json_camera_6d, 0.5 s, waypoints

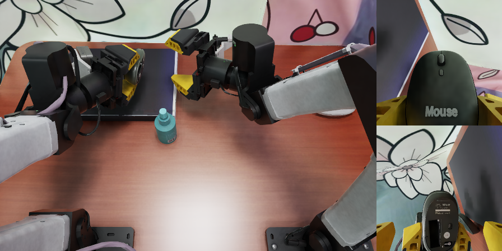R -30 -139 574, -85 -31 42, 10 69 72, 81. L -119 -120 566, 56 -49 67, 21 -70 -68, 57. Camera 581, -1 -46 -89
{"right": {"position": [-0.030, -0.139, 0.574], "rotation": [0.509, -0.656, 0.557, 0.100, 0.688, 0.719], "gripper": 0.081}, "left": {"position": [-0.119, -0.120, 0.566], "rotation": [-0.805, -0.520, 0.286, 0.208, -0.699, -0.685], "gripper": 0.057}}

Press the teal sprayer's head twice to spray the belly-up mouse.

{"right": {"position": [-0.038, -0.124, 0.553], "rotation": [0.303, -0.892, 0.336, 0.438, 0.443, 0.782], "gripper": 0.060}, "left": {"position": [-0.164, -0.079, 0.549], "rotation": [-0.901, -0.402, -0.161, 0.413, -0.688, -0.596], "gripper": 0.052}}
